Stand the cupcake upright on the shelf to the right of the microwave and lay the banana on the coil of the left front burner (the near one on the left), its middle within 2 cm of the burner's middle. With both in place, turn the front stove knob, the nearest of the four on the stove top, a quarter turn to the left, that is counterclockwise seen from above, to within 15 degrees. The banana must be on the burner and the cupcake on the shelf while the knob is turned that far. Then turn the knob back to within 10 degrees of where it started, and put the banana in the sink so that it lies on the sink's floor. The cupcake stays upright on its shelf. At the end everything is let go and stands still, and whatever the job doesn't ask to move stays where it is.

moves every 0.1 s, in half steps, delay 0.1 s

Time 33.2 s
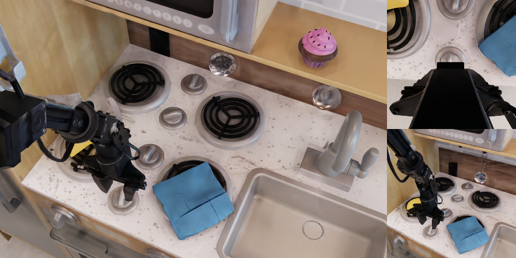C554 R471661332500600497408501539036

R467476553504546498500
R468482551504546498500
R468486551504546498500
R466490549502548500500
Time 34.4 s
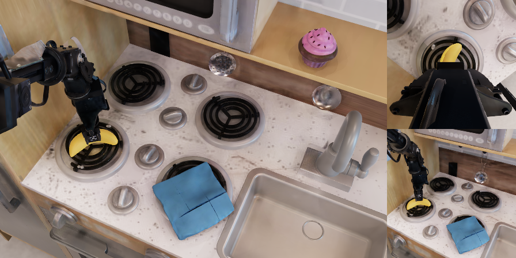C554 R456657357502600501468500595041

R494502503
R498494504
R498494504
R498494504
R498494504
R498494504
R500496504
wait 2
R498512500
R496524502
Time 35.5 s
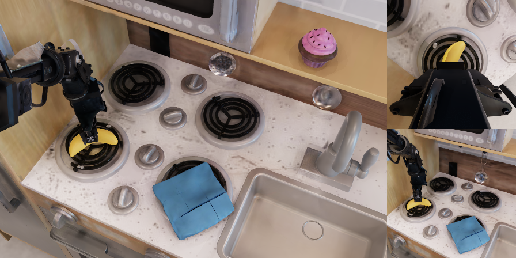C554 R455659357502600501468500595041

R496530500
R498534498498498500500
R498530498
R500528498
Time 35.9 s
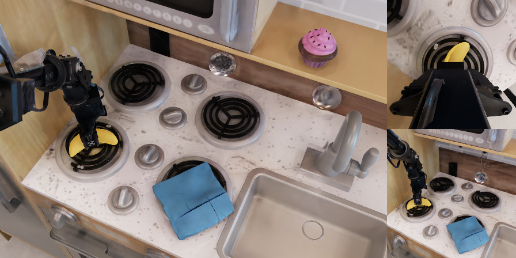C554 R454663358502600501468499595041

R500518496
R500508498
R500504498498500500460
R500504498498500500460
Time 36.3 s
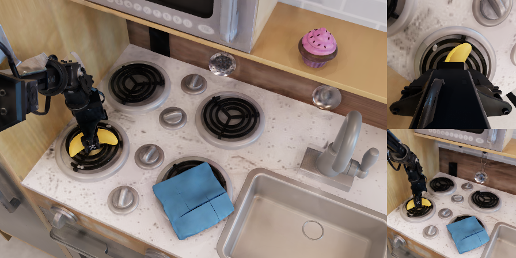C554 R454666358502600501468499595034

R500502498498500500473
R500504498498500500475
R500504498498500500476
R500502498500500500476
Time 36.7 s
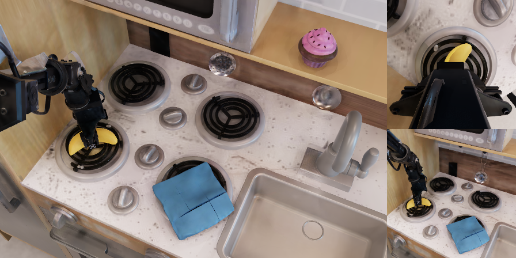C554 R454666358502600501468499595024

hold
R500502496
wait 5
R506480499
R510462497500502500490
R542452481500514500490
R571446470502522500490
R605462451500534500490
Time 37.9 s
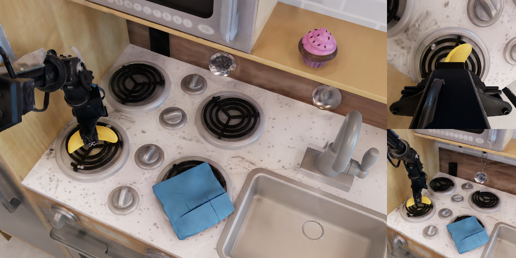C554 R456661356502600501470500595024

R627478443500542500490
R634488437500544500490
R634490439502546498490
R634492437502546498490
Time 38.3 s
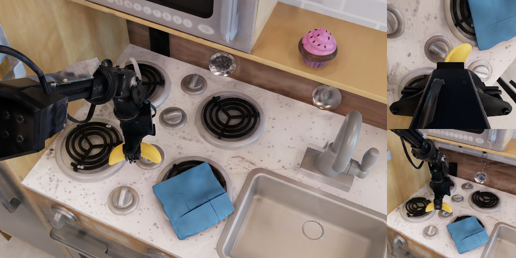C554 R478658345501600498495502600024

R632494437504546498490
R634494435502548498490
R634494435502546498490
R632498435502544500490
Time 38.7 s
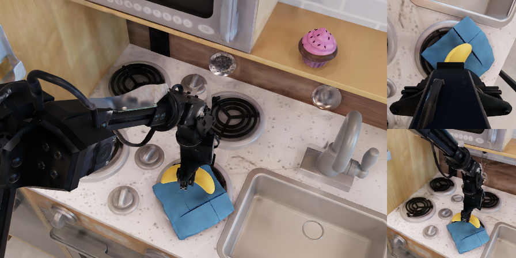C554 R501657334502600499524500597024

R630504431500544500490
R624526432500540500490
R618546436500536500490
R587578445498526502490
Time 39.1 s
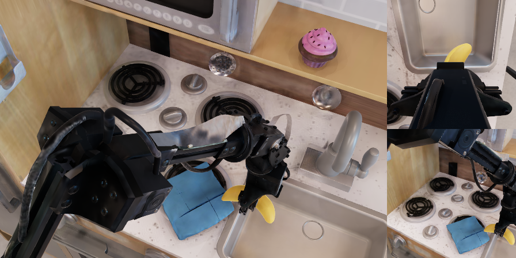C554 R525659323503600500549499587024

R564600455498520502490
R536600473500512502490
R519592486500506502490
R506570495
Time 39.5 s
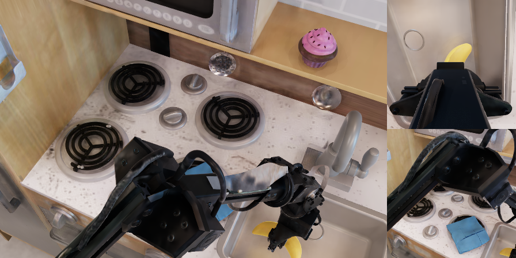C554 R535677316501600499559501581024

R502552496
R504536498
R504528498
R504514500
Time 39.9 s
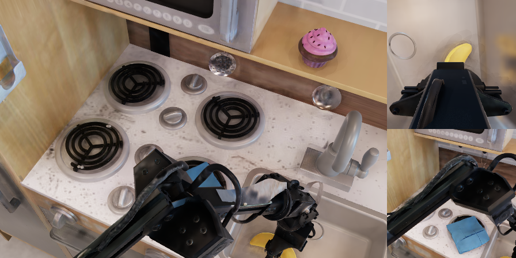C554 R535687316500600498559501581024

R504504500
R502502498500500498520
R502504498500500500520
R502502498500500500517
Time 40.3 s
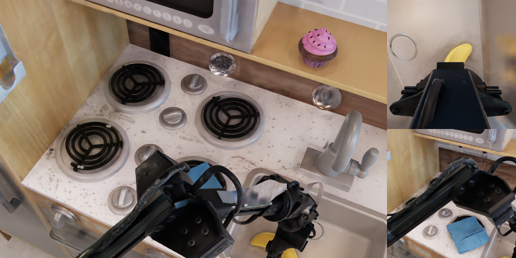C554 R536687316501600499559500581033

hold
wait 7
R502478500
R500458500
R496420502
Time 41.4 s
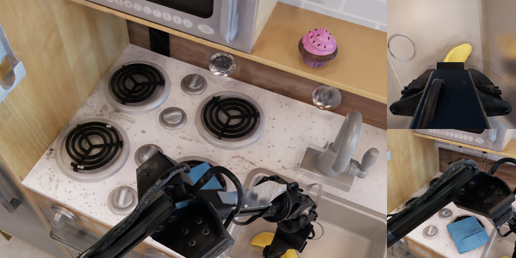C554 R536687316501600499559500581043

R498386502
R475374506502496498500
R453376510502492498500
R419408513500484500500
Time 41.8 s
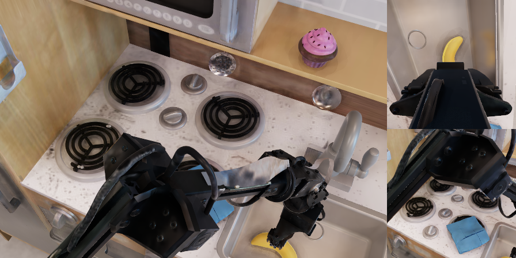C554 R534666316501600499558500581043

R398434523500476498500
R398466523500474500500
R410480522502478500500
R435490515500484498500
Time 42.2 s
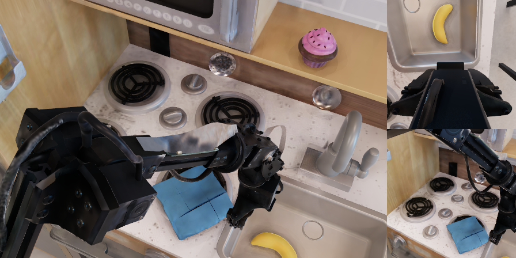C554 R517655319501600498547501588043

R453494510500486498500
R475496508502492500500
R490498501
hold
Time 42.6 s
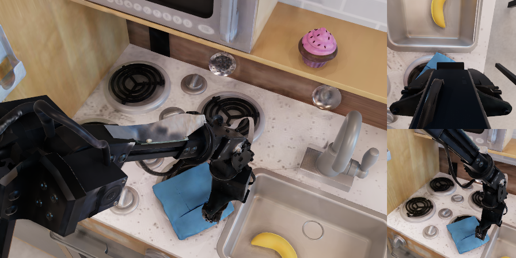C554 R509654320502600499541501591043

hold
hold
hold
hold
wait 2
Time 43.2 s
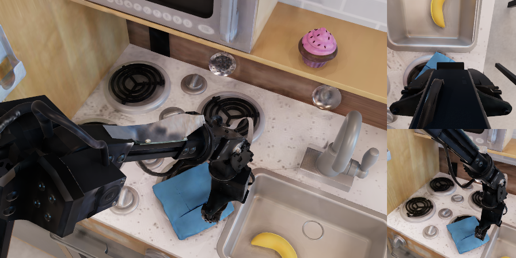C554 R509654320502600499541500591043

hold
hold
hold
hold
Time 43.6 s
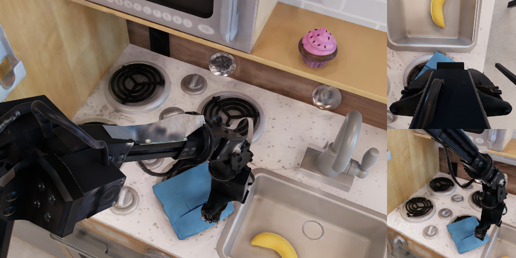C554 R509654320502600499541500591043

hold
hold
hold
hold
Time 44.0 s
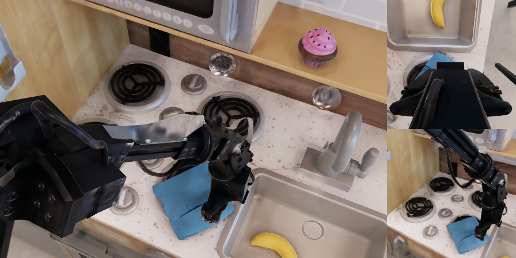C554 R509654320502600499541500591043

hold
hold
hold
hold
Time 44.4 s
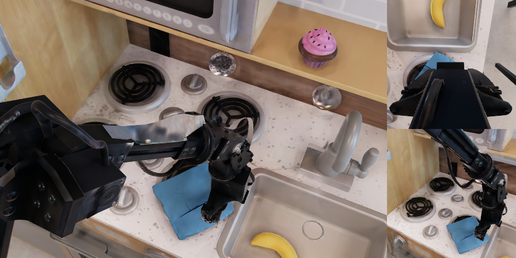C554 R509654320502600499541500591043

done
